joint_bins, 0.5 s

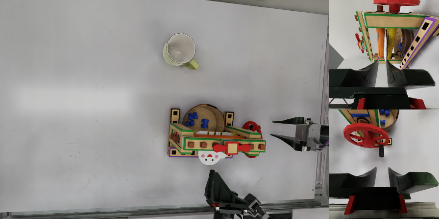R joints -9 115 90 -74 -49 -102, 366 -258 97, 1 76 -65, 100 -2 0, 38. L joints -82 118 53 57 -75 80, 231 -50 132, 99 -10 -5, -5 -2 -100, 22. Camera 449 208 702, -5 -17 -98, 4 -99 16

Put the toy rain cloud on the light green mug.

128 128 128 128 128 128 113 128 128 128 125 128 126 68
